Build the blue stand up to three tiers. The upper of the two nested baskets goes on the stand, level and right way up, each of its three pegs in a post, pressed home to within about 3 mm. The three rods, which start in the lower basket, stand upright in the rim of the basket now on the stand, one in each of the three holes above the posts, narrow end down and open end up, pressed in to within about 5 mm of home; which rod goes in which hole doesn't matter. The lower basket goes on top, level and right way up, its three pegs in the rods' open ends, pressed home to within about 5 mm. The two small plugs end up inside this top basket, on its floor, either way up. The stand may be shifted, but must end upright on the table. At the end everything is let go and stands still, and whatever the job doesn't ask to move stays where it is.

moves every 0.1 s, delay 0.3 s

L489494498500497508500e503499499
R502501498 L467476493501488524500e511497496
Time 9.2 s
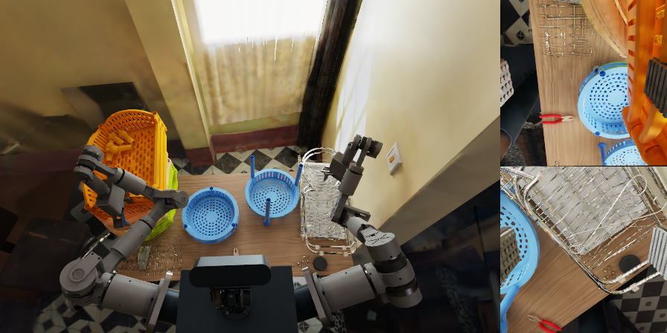C559 R588786398498600498574500433082e581756352 L379756355502600500494500600082e420731360

R502501498 L456458488504483534500e516496495
L468460488504487527500e513496495
R501501498 L490482495502495510500e506498498
R501501498 L500498499
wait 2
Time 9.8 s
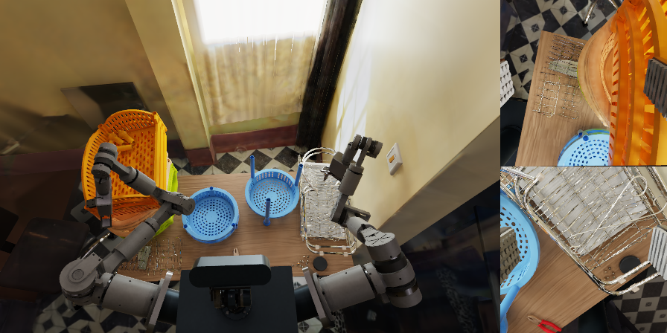C559 R588786398498600498574500433082e581756352 L364742350461592499476491597082e425731358

hold
L500500501500501500500e500501500
L497498507501505502500e498503499
L493497514502510505500e496508497
L491495520502515508500e494512495
L491492527502519511500e493515494
L492491532501522513500e491517492
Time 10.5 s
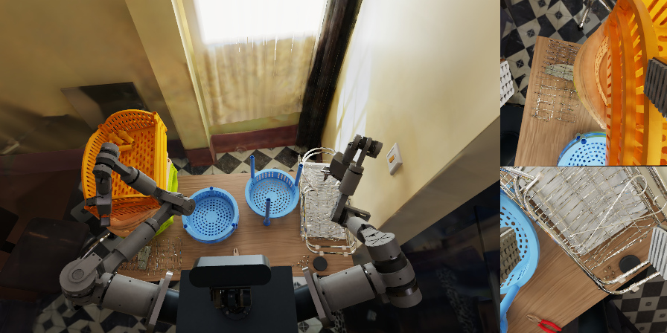C559 R588786398498600498574500433082e581756352 L362741353458591503482489598082e424732358

L496489536499527514500e490518491
L503488539498530515500e489518490
L511490540497532517500e488521488
L519493539495534518500e488523485
L528498537492535519500e488522485
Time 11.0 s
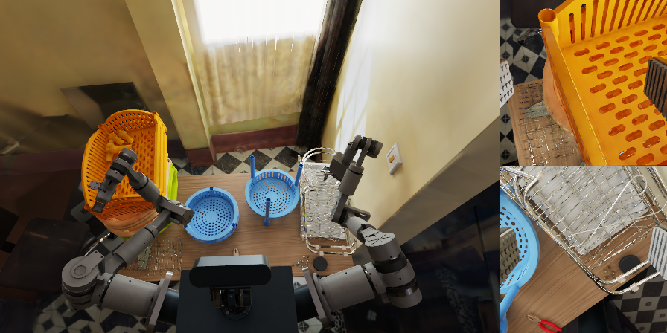C559 R588786398498600498574500433082e581756352 L359736370445580525529489595082e420740354

L538503535490536519500e488522484
L544510528489536519500e489521483
L549517521488536519500e489520482
L551524513487534518500e490518482
L551528506486532516500e491516483
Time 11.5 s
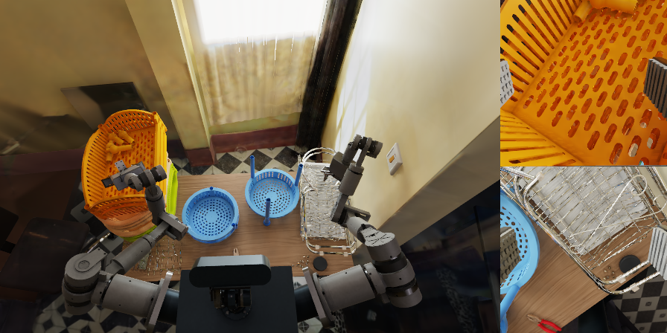C559 R588786398498600498574500433082e581756352 L372734390446567551578516561082e415750347

L547531499486529515500e492514484
L542532494488526513500e492513485
L537531490489522511500e493511486
L528525489490518509500e496508489
L520519491493513507500e497506492
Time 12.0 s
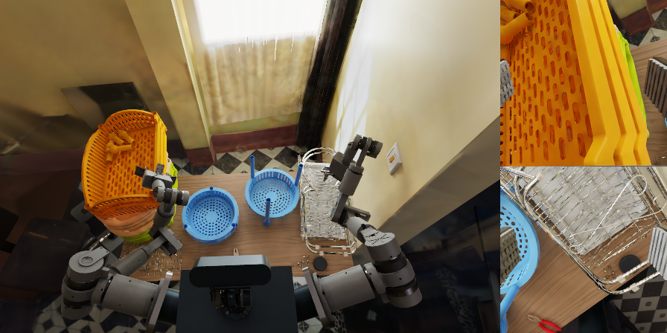C559 R588786398498600498574500433082e581756352 L402748397465568564584553490082e409760337

L511511495496507504500e497503496
L503504497e499501499
hold
hold
hold
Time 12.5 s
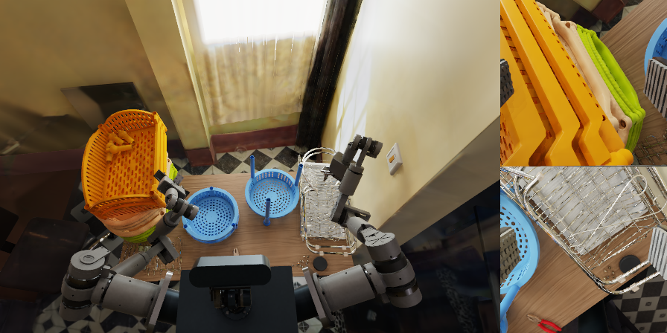C559 R588786398498600498574500433082e581756352 L414759394472573562571559462082e407764332

hold
L504506502499502501500e498503497
L515525504494510505500e493508489
L529552501488519509500e488514480
L539579491482525510500e483518472
L543602474476527508500e481519467
L542614454473527504500e480518464
L535614436472524501500e480516463
